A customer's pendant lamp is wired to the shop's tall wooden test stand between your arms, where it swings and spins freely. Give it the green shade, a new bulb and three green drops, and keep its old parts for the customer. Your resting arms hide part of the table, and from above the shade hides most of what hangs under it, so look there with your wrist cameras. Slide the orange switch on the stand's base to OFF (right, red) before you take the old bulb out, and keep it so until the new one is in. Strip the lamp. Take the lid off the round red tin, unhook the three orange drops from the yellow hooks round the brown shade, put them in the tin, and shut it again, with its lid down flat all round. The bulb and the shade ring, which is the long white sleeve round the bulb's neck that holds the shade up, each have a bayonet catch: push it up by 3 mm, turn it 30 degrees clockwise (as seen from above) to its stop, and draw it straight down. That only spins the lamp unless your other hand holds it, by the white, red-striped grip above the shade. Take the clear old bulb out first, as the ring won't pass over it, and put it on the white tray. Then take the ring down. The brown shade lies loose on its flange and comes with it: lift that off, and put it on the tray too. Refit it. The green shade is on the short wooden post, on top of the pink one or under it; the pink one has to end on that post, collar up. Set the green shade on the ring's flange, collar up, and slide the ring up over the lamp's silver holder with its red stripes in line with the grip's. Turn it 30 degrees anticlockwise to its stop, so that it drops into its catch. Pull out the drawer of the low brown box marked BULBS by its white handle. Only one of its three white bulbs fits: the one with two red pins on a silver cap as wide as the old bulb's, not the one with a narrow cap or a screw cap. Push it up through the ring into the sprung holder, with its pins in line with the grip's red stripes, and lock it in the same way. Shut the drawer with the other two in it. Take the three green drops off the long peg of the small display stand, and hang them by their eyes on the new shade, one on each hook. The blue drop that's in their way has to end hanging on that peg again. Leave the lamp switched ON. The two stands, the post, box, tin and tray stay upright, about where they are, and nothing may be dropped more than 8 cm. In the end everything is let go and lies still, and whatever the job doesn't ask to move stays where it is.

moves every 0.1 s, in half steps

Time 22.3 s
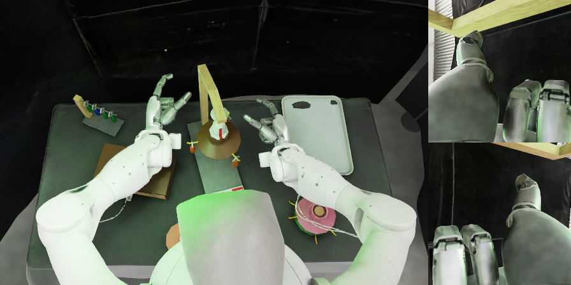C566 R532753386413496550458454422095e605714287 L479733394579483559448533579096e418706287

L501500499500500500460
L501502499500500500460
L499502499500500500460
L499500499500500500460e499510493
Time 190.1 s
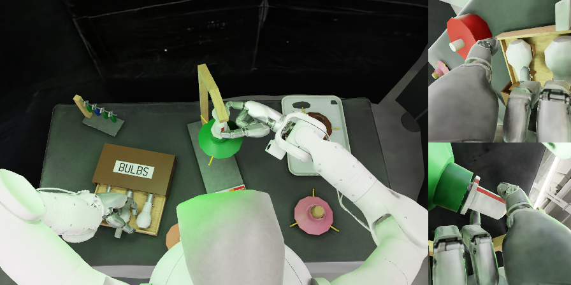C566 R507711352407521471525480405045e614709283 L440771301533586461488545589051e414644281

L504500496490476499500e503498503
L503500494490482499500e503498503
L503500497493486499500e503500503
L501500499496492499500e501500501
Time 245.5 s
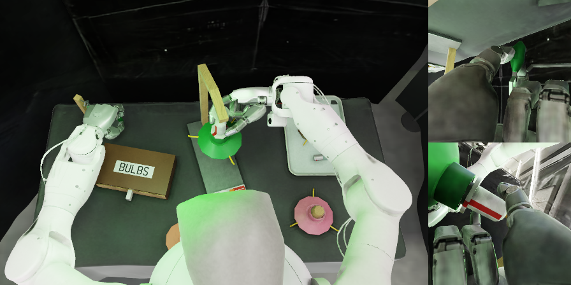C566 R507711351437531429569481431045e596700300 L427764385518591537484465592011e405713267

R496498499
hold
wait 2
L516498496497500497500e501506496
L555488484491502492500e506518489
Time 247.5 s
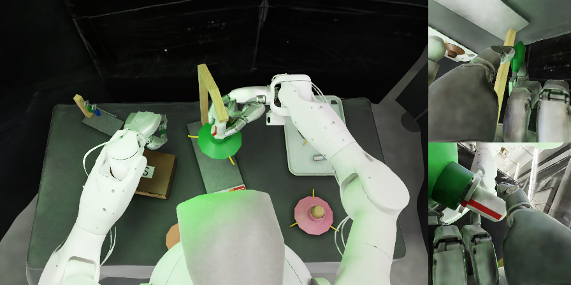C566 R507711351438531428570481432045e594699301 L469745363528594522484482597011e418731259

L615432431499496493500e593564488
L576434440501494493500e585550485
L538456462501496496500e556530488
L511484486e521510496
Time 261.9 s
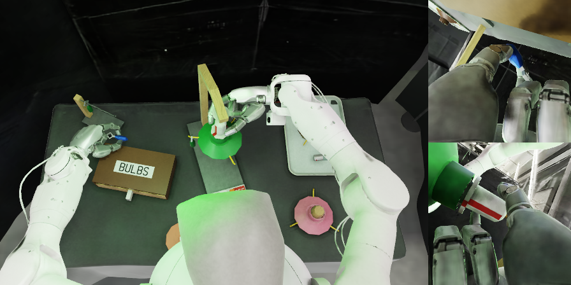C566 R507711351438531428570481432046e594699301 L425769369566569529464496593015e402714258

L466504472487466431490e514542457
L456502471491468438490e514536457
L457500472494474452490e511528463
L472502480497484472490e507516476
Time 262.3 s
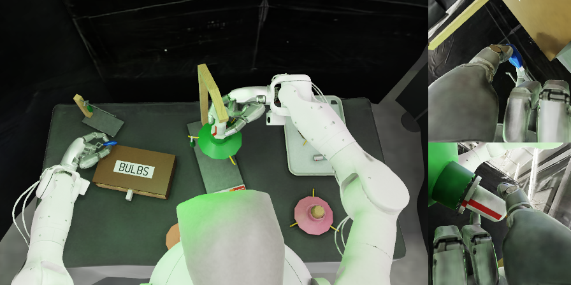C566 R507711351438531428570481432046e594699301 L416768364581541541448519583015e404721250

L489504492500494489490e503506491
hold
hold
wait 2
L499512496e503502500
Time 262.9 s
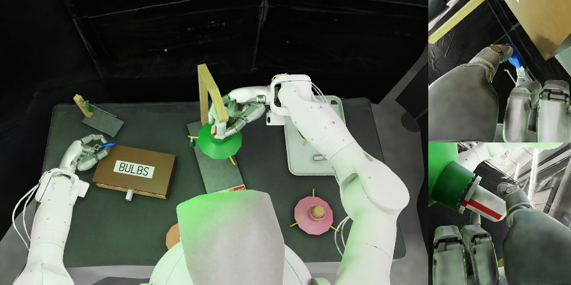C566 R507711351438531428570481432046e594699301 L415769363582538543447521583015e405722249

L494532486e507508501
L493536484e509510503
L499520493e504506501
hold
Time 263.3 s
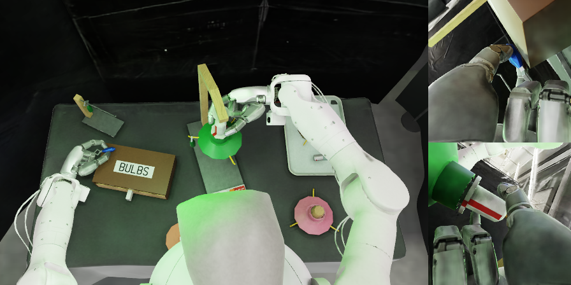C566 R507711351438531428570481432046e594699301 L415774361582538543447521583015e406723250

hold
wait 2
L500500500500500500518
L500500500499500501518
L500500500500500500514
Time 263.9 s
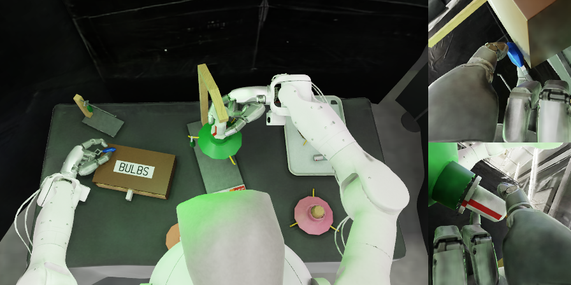C566 R507711351438531428570481432046e594699301 L415774361582538543447521583027e406723250

hold
hold
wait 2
L494482497
L489464494
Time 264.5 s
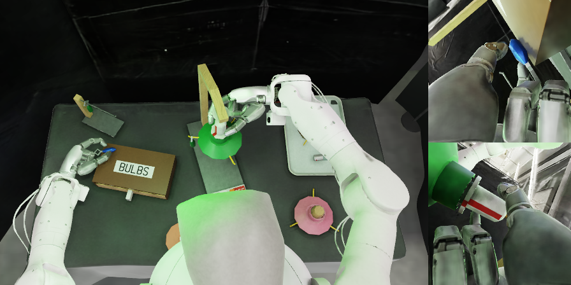C566 R507711351438531428570481432046e594699301 L414771361582538543448521583028e404722248

L483452492
L482444490
L487468493
L497494497
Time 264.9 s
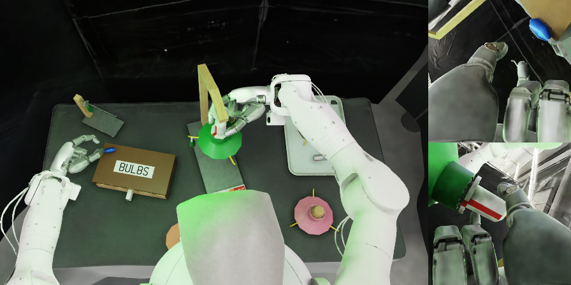C566 R507711351438531428570481432046e594699301 L411763360582538543447521583028e400718245

hold
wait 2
L509500506499504504500e500498506
L534500520497512517500e502496521
L562498536496524533500e503492540
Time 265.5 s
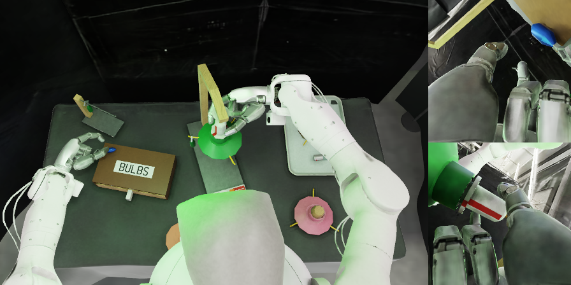C566 R507711351438531428570481432046e594699301 L417764362581547536452517586028e401717248

L575494549497530545500e505486555
L570484555503530554500e505480561
L557476556507528558500e505474561
L540472553507522555500e505472555
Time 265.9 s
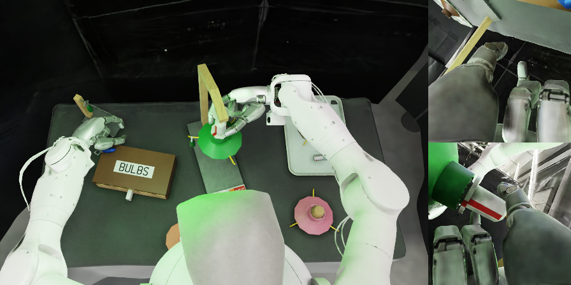C566 R507711351438531428570481432046e594699301 L430761373561576522468499595028e401713260

L523470545507516547500e505476544
L510476530506510528500e503484525
L504490513504504510500e501494510
hold
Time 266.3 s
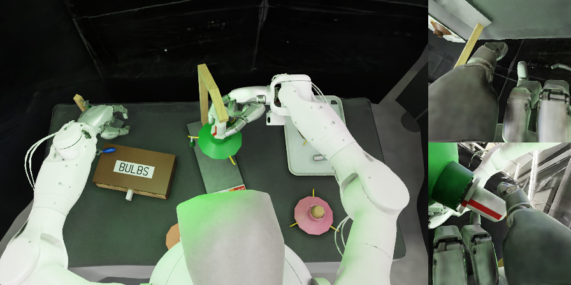C566 R507711351438531428570481432046e594699301 L432758378548585521474490596028e402710265

hold
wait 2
L496510501499496507500e501502501
L482532510502490527500e506506503
L468548521506484545500e513512507
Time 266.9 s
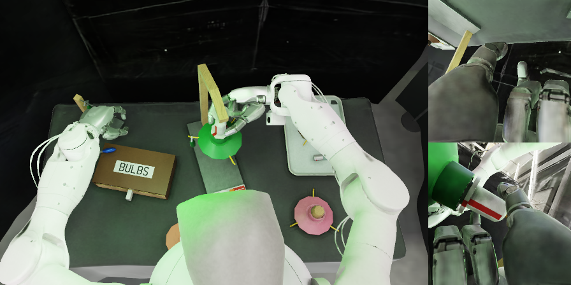C566 R507711351438531428570481432046e594699301 L429763380534591525471485594028e403711266

L461542529513480555500e516518510
L463524529519480555500e517518508
L473508524520484545500e514514508
L486498517513492527500e509508506
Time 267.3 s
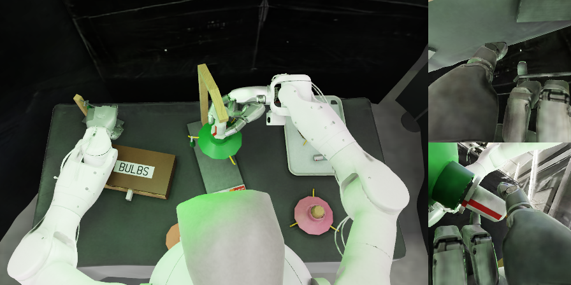C566 R507711351438531428570481432046e594699301 L422767386496592538468463587028e406714267

L496496507504496510500e504504501
hold
hold
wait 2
L485502510e504500507
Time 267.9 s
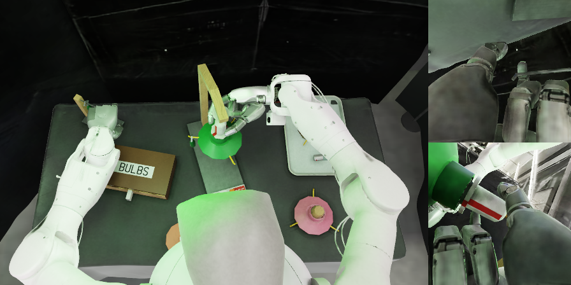C566 R507711351438531428570481432046e594699301 L421767386493592539468461586028e407714268

L451510530e514498523
L428510542e520494534
L442506530e517494528
L476502513e507498513
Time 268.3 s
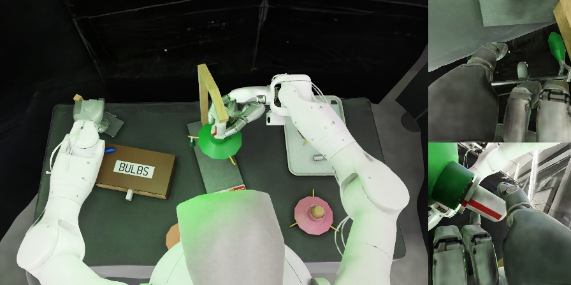C566 R507711351438531428570481432046e594699301 L409769392493592539468461586028e410713273

L497500503
hold
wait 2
L494500506e504500504
L477504517501498499500e513498518
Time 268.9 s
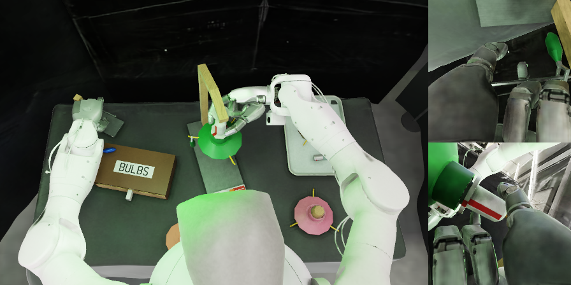C566 R507711351438531428570481432046e594699301 L408769394493592539468461586028e411713275

L462506527e524494532
L455506529e531490542
L458506526e536488544
L466504517e531488537
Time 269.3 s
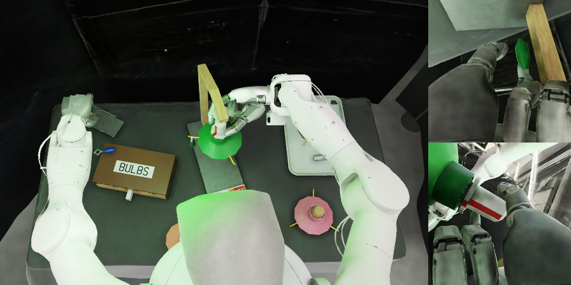C566 R507711351438531428570481432046e594699301 L398771399493592539467461586028e417711282

L483500509e520490522
L494500503e507496510
hold
hold
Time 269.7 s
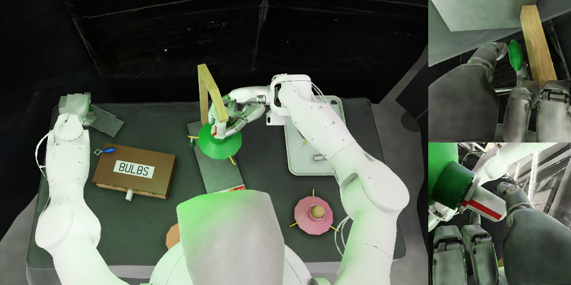C566 R507711351438531428570481432046e594699301 L397771399493592539467461586028e419711285

hold
hold
L501500501500500500478
L501500501499500501478
L500500500499500501494
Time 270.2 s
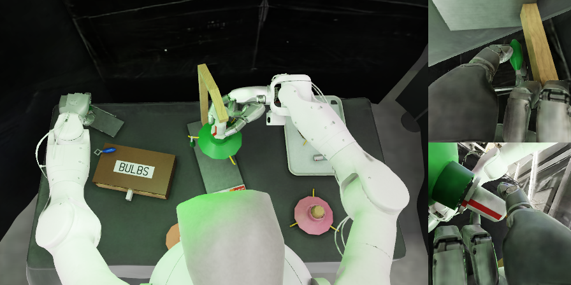C566 R507711351438531428570481432046e594699301 L397771400493592539467461586015e419710285

L499502499500500500495
L499500499500500500495
L499500499500500500495
L499496501
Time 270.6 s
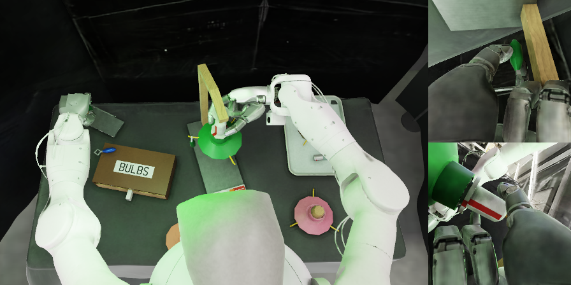C566 R507711351438531428570481432046e594699301 L397771399493592539467461586015e419710285

L499492501
L500494500
hold
hold
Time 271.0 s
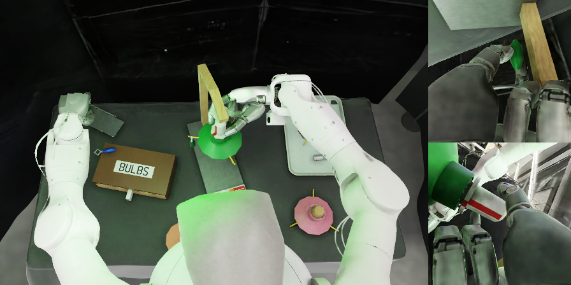C566 R507711351438531428570481432046e594699301 L397770399493592539467461586014e418710284

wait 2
L504500499e496502496
L516500496e489506486
L528502488e480510475
L535500481e476512468
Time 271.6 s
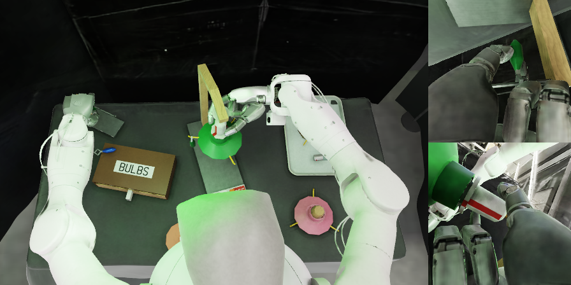C566 R507711351438531428570481432046e594699301 L401770398493592540467460586014e415712281

L532500479e477510469
L523502486e486506480
L508502494e496502493
hold
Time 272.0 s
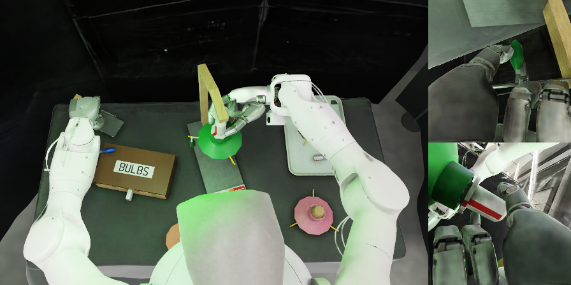C566 R507711351438531428570481432046e594699301 L405770396493592540467460586014e412713277

hold
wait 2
L510500496e497502494
L532500487e490506482
L548500477e486508475
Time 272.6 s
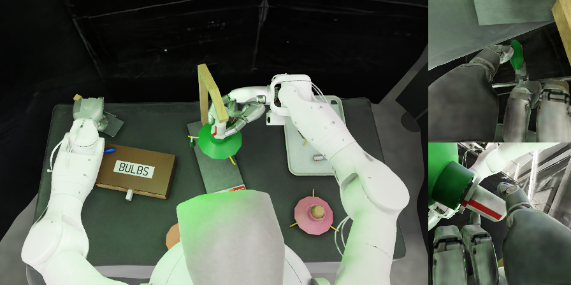C566 R507711351438531428570481432046e594699301 L410770394493592540467460586013e411714275

L541502479e487506479
L515502490e496502490
hold
hold
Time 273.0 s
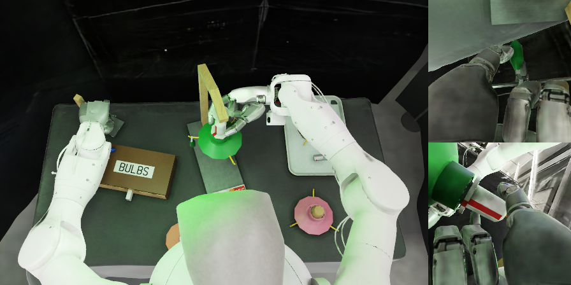C566 R507711351438531428570481432046e594699301 L414770392493592540467460586013e410714272

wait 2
L518500493e497502494
L551500477e493508482
L555502473e491508480
L527502484e496504490
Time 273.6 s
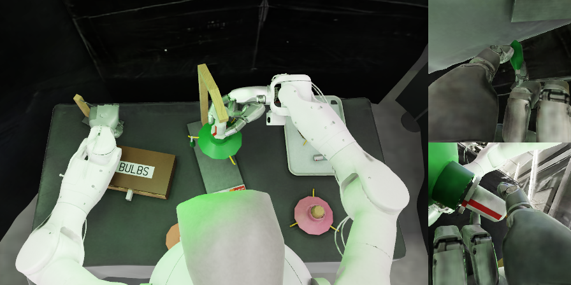C566 R507711351438531428570481432046e594699301 L422770388493592540467460586013e409715270

L504502496
hold
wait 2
L521478490
L539454480
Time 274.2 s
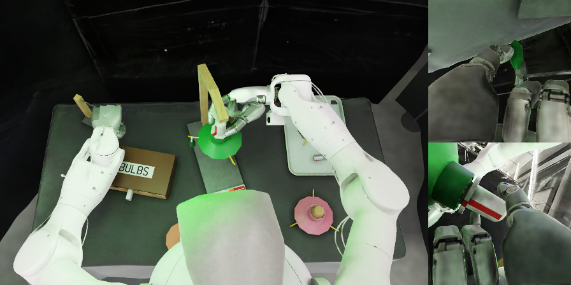C566 R507711351438531428570481432046e594699301 L426766386493592539467461586013e408715269

L523468489
L503494497
hold
hold
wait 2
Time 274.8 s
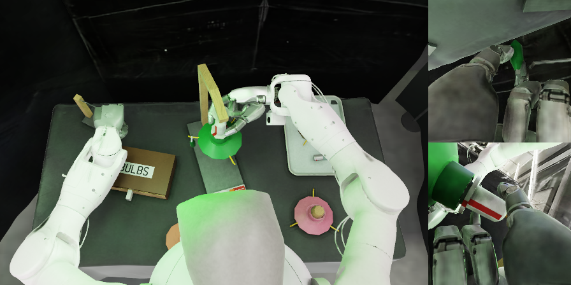C566 R507711351438531428570481432046e594699301 L427764385493592540467460586013e407714268

R500500500500500500472
R500500500500500500472
R501500501500502500490
R501500501500502500492
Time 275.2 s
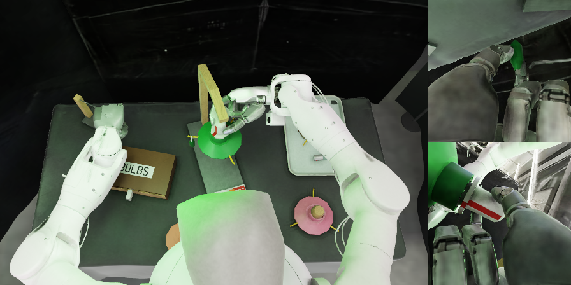C566 R507711351438531428570481431030e595700301 L427764385493592540467460586013e407714268

R500500500500500500492
R500500500500500500492
R501500501500516500490
R501500501500534500490
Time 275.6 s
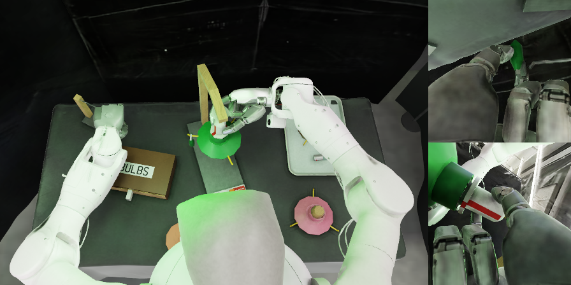C566 R506711351432531433564481426030e598701298 L427764385493592540467460586013e407714268

R504500501500540500490
R504500501500538500490
R504500501500538500490
R503500500500540500490
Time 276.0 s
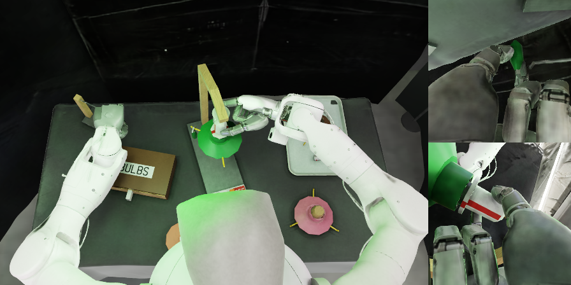C566 R506711351416531456540481410030e610703289 L427764385493592540467460586013e407714268

R503500500500540500490
R503502500497538500490
R503500500499538501490
R504500501500538500490
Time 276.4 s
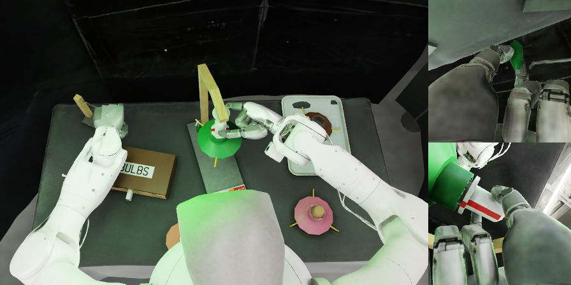C566 R506711352406531482512481403030e616705282 L427764385493592540467460586013e407714268

R504502501500538500490
R503502500500538500490
R501500499499540499490
R501500499499538499490
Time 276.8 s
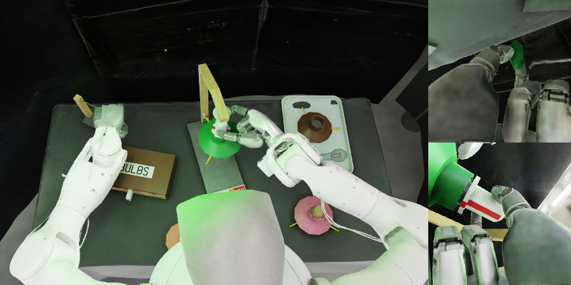C566 R507711352406531510483481403030e618706279 L427764385493592540467460586013e407714268

R501500499500538500490
R499502499499538501490
R499502499499520501490e496488513
Re503482508
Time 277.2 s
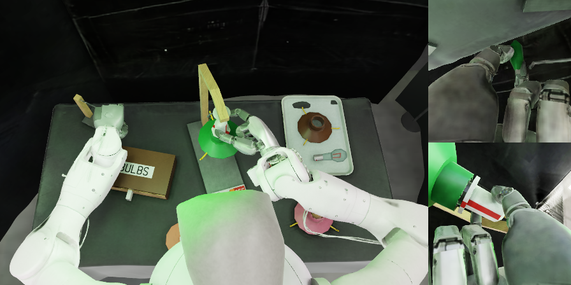C566 R507711352409531529465481409030e617706281 L427764385493592540467460586013e407714268

hold
L500500500500500500504
hold
hold
